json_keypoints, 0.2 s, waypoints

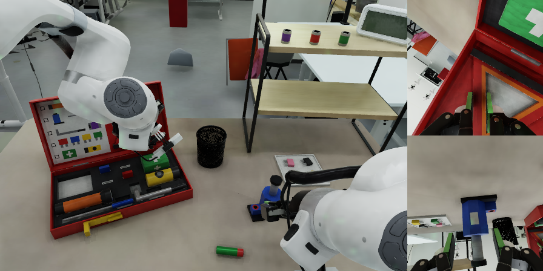R 319 -170 79, 70 12 -71, -16 99 1, 62. L 593 162 112, 75 5 -66, -46 75 -47, 18. Camera -83 26 582, 79 -4 -61, -2 -100 3
{"right": {"points": [234.8, -184.7, 163.7, 325.3, -210.3, 78.6, 311.8, -129.6, 79.3]}, "left": {"points": [503.0, 156.4, 190.5, 584.7, 176.1, 102.8, 602.0, 147.9, 120.7]}}

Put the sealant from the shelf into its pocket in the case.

{"right": {"points": [234.9, -184.9, 163.1, 325.5, -210.7, 78.2, 312.0, -129.4, 79.0]}, "left": {"points": [502.5, 157.0, 191.0, 580.5, 181.5, 99.5, 604.2, 143.1, 123.8]}}
